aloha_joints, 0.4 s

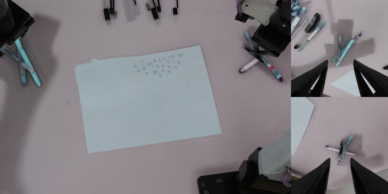R joints -18 105 70 -56 1 -64, 305 -407 80, -1 -1 -100, 72 -69 -1, 45. L joints -25 119 90 -62 0 -71, 351 145 78, -1 0 -100, 72 -70 -1, 59. Camera -1 2 851, 26 -15 -95, -14 -98 12
[-0.439, 2.081, 1.576, -1.082, 0.002, -1.239, 0.65, -0.308, 1.827, 1.228, -0.984, 0.010, -1.114, 0.51]

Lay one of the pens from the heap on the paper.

[-0.360, 2.156, 1.582, -1.034, 0.058, -1.136, 0.36, -0.308, 1.827, 1.228, -0.985, 0.010, -1.114, 0.50]
